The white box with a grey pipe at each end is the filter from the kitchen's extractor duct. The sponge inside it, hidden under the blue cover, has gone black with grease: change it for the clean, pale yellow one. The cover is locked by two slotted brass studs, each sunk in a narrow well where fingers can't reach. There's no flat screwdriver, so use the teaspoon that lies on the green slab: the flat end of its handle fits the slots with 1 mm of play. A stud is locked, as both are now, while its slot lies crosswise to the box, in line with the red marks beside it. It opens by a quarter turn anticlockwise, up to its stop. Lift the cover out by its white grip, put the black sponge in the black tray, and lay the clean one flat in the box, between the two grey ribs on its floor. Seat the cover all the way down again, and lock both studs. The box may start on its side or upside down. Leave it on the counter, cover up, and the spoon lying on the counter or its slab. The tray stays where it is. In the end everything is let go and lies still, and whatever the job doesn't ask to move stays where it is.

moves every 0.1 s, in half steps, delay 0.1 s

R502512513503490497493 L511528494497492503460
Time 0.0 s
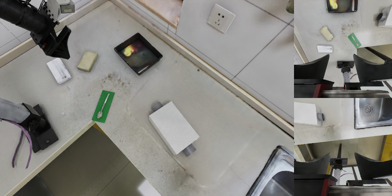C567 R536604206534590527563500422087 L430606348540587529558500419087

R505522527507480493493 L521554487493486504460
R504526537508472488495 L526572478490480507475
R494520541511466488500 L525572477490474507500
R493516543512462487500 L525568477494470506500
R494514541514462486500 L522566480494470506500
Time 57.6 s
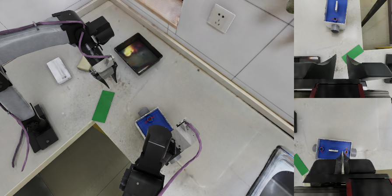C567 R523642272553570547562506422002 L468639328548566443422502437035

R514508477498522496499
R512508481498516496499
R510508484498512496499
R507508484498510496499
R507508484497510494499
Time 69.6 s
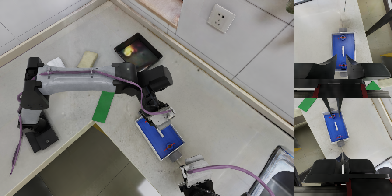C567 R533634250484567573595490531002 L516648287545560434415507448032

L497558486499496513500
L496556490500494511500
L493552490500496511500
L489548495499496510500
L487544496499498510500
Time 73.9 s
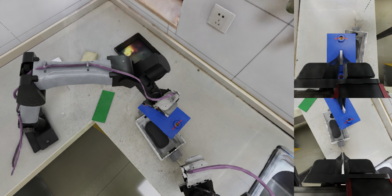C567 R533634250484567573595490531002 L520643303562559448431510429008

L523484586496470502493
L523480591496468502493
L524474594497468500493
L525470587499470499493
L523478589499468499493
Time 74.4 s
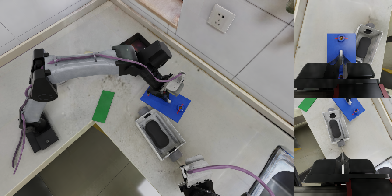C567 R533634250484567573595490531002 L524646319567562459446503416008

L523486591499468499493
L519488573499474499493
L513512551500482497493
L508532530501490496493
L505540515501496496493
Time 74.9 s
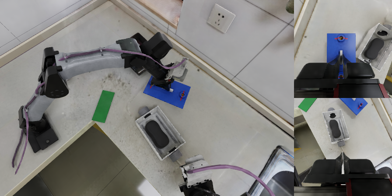C567 R533634250484567573595490531002 L528651330572562469458503409008

L496558510
L499554510
L499550510
L496544510
L496524510
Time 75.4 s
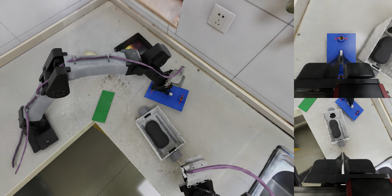C567 R533634250484567573595490531002 L527664330571563468458502409008

L499516510
L500510511
L500510511
L499514510
L499514510
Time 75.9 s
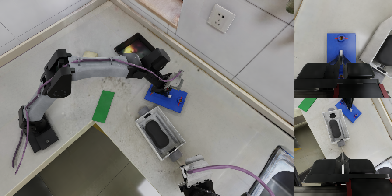C567 R533634250484567573595490531002 L527669330571563469458502409008

L499512510
L499510510
L499504510
L499498510
L499498510
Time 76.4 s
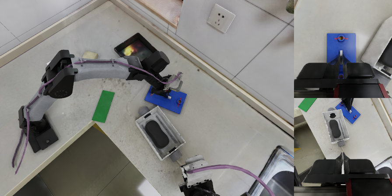C567 R533634250484567573595490531002 L527671330571563469458502409008

L499498510
L499496510
L499496510
L499496510
L497496509
L499496507
L499496504
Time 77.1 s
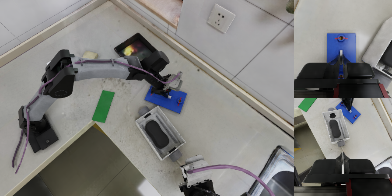C567 R533634250484567573595490531002 L527671331572563469459502409008

L499496501
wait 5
L500498500500500500523
L500498500500500500523
L500496500499500499518
hold
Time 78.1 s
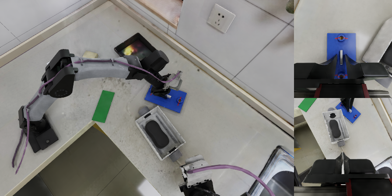C567 R533634250484567573595490531002 L527672332572563469459502409030

L500496497
L503494497
L503450497
L501404499
L504364493501502496500
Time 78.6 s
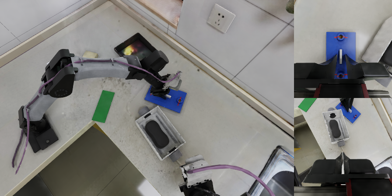C567 R533634250484567573595490531002 L524672331568566468459497409030

L520330491507504487500
L522358494508504483500
L513388471511514486500
L494420448511522497500
L487442424514532502500
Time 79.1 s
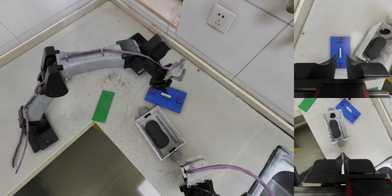C567 R533634250484567573595490531002 L523652329566567467458497409030

L493444405516540498500
L498454415515536495500
L495460418517538494500
L487466418517538497500
L488464428515536495500
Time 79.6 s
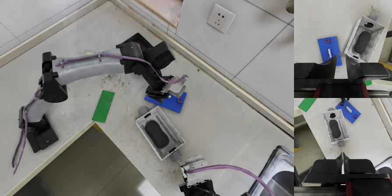C567 R533634250484567573595490531002 L518649314553574457440497420030

L492470424517536494536
L493480427517536494536
L488490428516534498521
L495486451513526495500
L499490460514522494500
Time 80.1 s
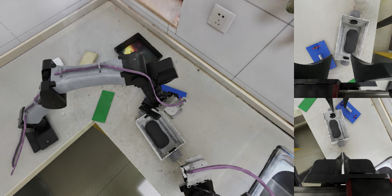C567 R533634250484567573595490531002 L514650300540578452426497433066

L499496469513520495500
L495500465511520497500
L496500463511518497500
L496502466510516498500
L495506470508514500500
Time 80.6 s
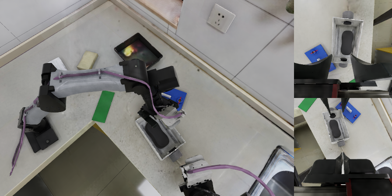C567 R533634250484567573595490531002 L513650295537579451420500440066

L492506473508514500500
L494508475507512501500
L491510475507512501500
L492508476507512501500
L494508480507510501500
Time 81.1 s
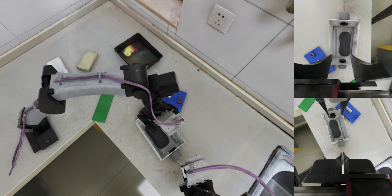C567 R533634250484567573595490531002 L512652292534580451418500443066

L497502483506508500500
L497502486506508500500
L495502487506508500500
L498502487504508498500
L498500487504506498500
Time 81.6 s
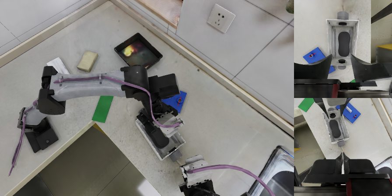C567 R533634250484567573595490531002 L512652292533581451417500444066

L497500489503506500500
L498500493
hold
L504498501
L504498501
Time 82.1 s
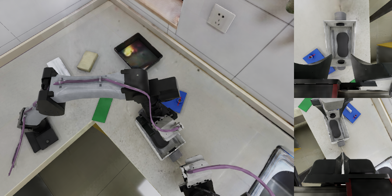C567 R533634250484567573595490531002 L511652290531582451416501446066

L504498501
L504498501
L504498501
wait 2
L500504500
L500504500
